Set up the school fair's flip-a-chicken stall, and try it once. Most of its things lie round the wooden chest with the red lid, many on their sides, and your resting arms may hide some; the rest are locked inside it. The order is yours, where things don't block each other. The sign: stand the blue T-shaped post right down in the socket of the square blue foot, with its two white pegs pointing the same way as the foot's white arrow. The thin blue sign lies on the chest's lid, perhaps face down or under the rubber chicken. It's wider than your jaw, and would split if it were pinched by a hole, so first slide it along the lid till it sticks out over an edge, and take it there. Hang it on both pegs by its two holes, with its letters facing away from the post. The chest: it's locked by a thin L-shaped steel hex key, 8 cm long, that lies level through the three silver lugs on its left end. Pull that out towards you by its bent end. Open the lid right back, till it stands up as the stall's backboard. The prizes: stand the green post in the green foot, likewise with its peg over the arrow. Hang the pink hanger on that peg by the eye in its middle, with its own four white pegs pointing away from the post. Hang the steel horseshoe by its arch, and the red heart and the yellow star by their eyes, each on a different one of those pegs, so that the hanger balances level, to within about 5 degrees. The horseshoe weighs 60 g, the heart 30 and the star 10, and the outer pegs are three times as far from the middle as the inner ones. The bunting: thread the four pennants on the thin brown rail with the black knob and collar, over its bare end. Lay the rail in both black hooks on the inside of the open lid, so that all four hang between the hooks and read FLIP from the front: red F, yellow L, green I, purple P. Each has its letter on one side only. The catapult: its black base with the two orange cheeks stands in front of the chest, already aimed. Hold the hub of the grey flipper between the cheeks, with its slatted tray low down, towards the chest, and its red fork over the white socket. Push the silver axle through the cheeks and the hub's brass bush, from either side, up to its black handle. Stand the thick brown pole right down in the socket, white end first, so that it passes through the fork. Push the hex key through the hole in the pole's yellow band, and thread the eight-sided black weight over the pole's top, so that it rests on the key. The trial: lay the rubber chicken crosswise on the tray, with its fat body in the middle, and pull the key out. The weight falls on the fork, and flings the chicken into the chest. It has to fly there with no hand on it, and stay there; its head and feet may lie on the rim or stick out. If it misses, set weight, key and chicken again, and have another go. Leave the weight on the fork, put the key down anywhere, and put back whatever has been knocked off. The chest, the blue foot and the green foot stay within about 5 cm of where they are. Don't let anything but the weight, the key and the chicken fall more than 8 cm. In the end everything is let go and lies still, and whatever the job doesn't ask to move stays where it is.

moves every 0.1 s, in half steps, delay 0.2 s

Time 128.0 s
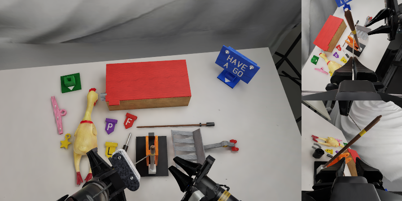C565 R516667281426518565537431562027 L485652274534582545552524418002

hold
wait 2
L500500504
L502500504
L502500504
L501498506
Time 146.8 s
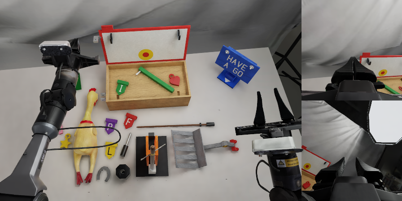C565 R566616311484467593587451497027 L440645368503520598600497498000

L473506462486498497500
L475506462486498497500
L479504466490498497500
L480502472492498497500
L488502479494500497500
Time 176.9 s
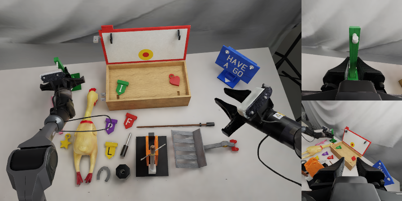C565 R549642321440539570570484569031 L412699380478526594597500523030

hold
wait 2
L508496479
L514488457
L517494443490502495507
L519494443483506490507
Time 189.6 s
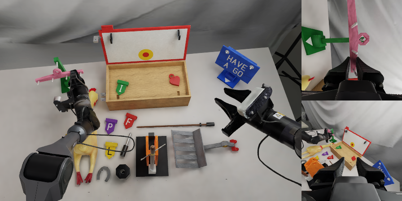C565 R549642321440539570570484569031 L428688369464507593503400509017

L500488504
L500490504
L500488504
L500488504
L500488504
L500488504
L500488504
L500490502
L500494500
L500496500
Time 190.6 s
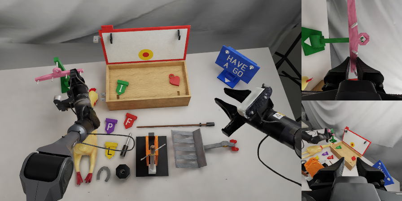C565 R549642321440539570570484569031 L428687370464506593504400508017

L500496500
L500496500
L500496500
L500496500
L500496500
L500496500
L500496500
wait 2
L499498506
L499496512
L499498510
L498506504
L498510502
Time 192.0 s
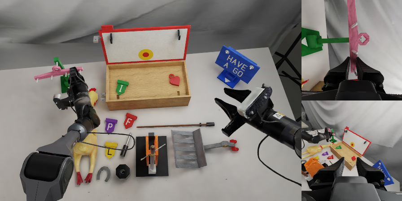C565 R549642321440539570570484569031 L428685371463504593504400506017

L498512500
L500512500
L500510500
L500510500
L500510500
L500510500
L498510500
L498510500
L500508500
L500506500
L500506500
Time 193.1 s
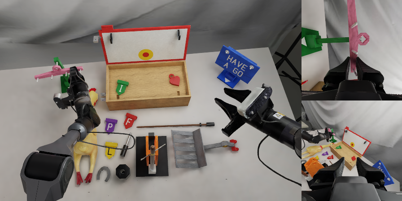C565 R549642321440539570570484569031 L428686371464505593504400507017

L500506500
L502506500
L502506500
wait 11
L495500506
L493500511500498500490
L494500518
L492498517
L493498511
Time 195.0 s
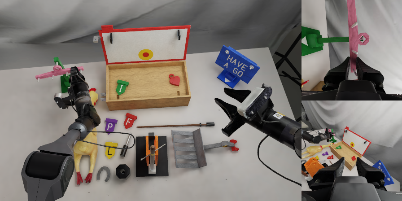C565 R549642321440539570570484569031 L428687372464506593504400508017

L493498511
L493498515
L493498511
L493496511
L493496513
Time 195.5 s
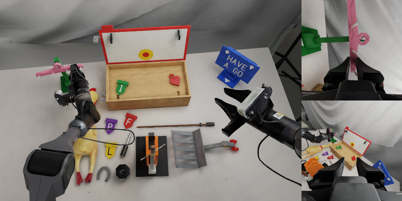C565 R549642321440539570570484569031 L427687375464506593504400508017

L495496512
L495498506
L496498502
L496498502
L496496502
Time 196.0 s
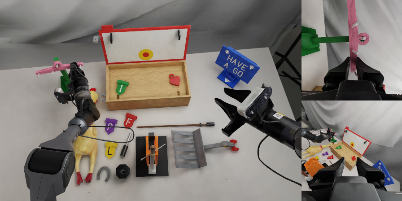C565 R549642321440539570570484569031 L427688377464506593504400508017

L496496502
L496496500
L498496500
L498496500
L496496500
L498496500
L498496500
L498496500
L498498500
L498502500
L498506500
L498508500
L498504500502500500516
L498498500502502500516
L498498500502502500512
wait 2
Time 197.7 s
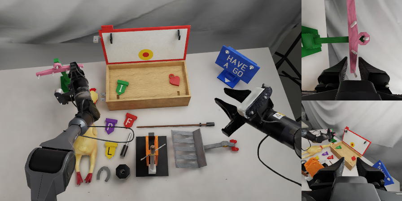C565 R549642321440539570570484569031 L426689377464507593504400508031

hold
hold
L510498477
L520496456
L523484438496504500500
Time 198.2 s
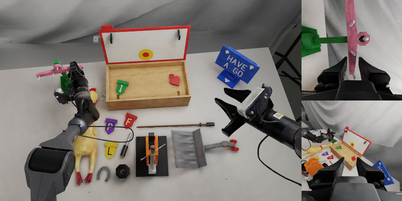C565 R549642321440539570570484569031 L426689376464507593504400509031

L530468430492508501500
L526454426484516505500
L523448424475522508500
L526460430469528513500
L532472434466532519500
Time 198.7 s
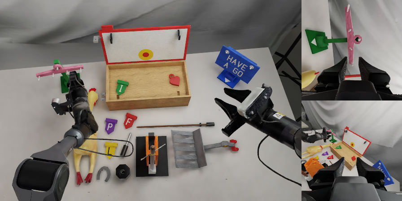C565 R549642321440539570570484569031 L430683361470514594506402517031

L533488441466534523500
L537496443468534525500
L539504447470534527500
L539508449472534528500
L536514453473534530500
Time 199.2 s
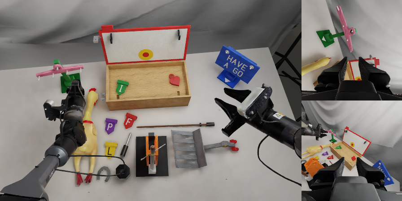C565 R549642321440539570570484569031 L437679349488532594525409534031

L536516453475534530500
L536520455475534532500
L536522455475534532500
L534526457475534532500
L532528455475534532500
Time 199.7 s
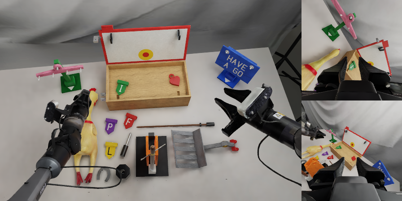C565 R549642321440539570570484569031 L444682340502547588550423540031

L532528455477536532500
L534530455477536532500
L536530455477538530500
L538530455477538528500
L538530453477538528500
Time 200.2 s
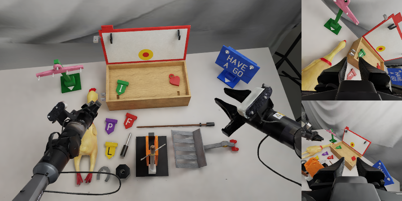C565 R549642321440539570570484569031 L449687332510561578574443536031

L538528453478540526500
L536526453478540526500
L534524451478540524500
L532522451478538522500
L530522450478540524500
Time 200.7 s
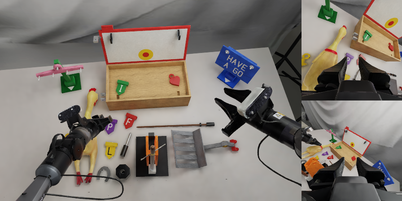C565 R549642321440539570570484569031 L456695322516576563590463522031

L527524448476540524500
L525524448476538524500
L521524444474538522500
L517524441474538522500
L513524437472538522500
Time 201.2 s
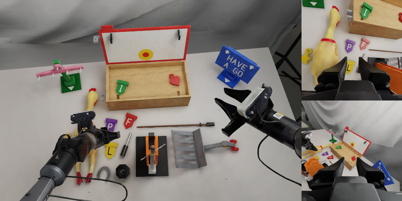C565 R549642321440539570570484569031 L460700312517588545598480502031

L512524435470536523500
L510524433470536523500
L508522430468536521500
L504518428468534521500
L502514426466534521500
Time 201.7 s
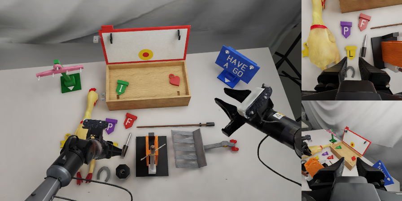C565 R549642321440539570570484569031 L462705299512597523598493480031

L499510424464534521500
L496508425466532519500
L497504446475522514500
L496504453477518512500
L496506455479516510500
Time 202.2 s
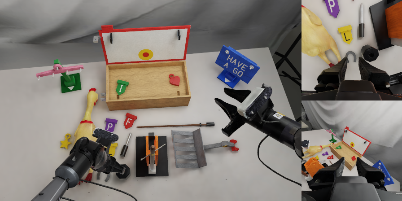C565 R549642321440539570570484569031 L461707285502600501592499461031

L496506457479516510500
L497506462481516508500
L499506470485512507500
L500510478492508505500
L499516484494504503500
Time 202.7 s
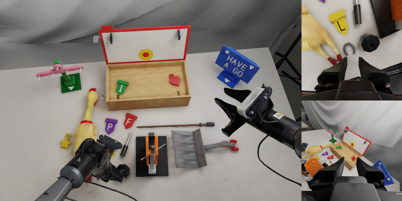C565 R549642321440539570570484569031 L461708279496600491588499453031

L497520486494502501500
L499522488
L501522492
L501518492
L501512492
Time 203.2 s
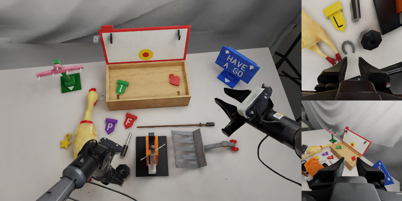C565 R549642321440539570570484569031 L460711277495599489588499452031

L501508492
L501506490
L501506490
L501504490
L501504492
L501504492
L501504492
L501504492
L501504492
L501504492
L501502494
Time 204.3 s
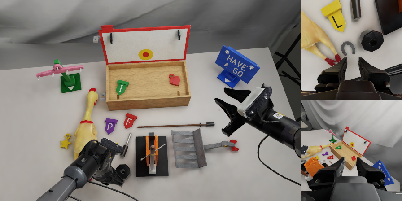C565 R549642321440539570570484569031 L460712277495599489587499452031

hold
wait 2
L502520496
L503540494
L503552494
L504554496
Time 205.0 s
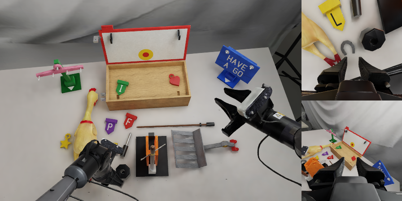C565 R549642321440539570570484569031 L460715276494599488587499451031

L504546496
L504538496
L504522498
L502510498
L504502498
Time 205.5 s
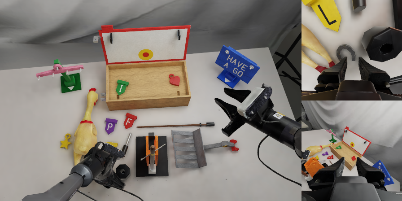C565 R549642321440539570570484569031 L460724276494599489587500451031

hold
L502500498500500500469
L502500498500500500469
L502500498500500500484
L502500498500500500492
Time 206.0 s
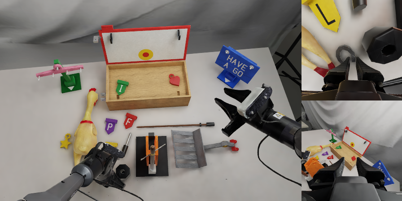C565 R549642321440539570570484569031 L460724276494599489587500451009

L502500498500500500492
L502500498500500500492
L502476498
L502450500
L503424514504498496492
L507408533509496491492
L508406567517492483492
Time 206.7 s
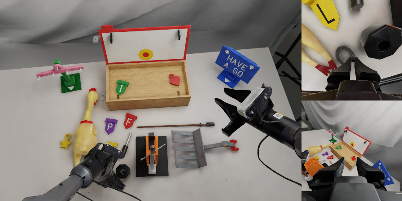C565 R549642321440540570570484569031 L460719275494599489587499450009

L510408591526490476492
L505424599530490477492
L500438596532492479492
L496450588530492482492
L494458592534492483492
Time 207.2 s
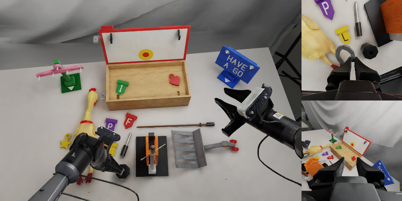C565 R549642321440540570570484569031 L461704290506600503589496454009

L492460598536492483492
L492466592533492485492
L490470593535492485492
L488472597537492485492
L488474589535492487492
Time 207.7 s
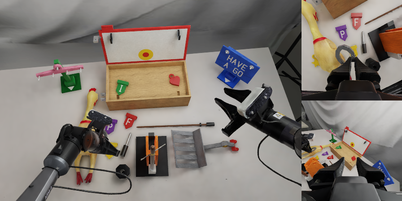C565 R549642321440540570570484569031 L460699306515596523591496458009

L486472591537492489492
L482470597539490489492
L483472585535490491492
L476470588539488493492
L472470592543486494492
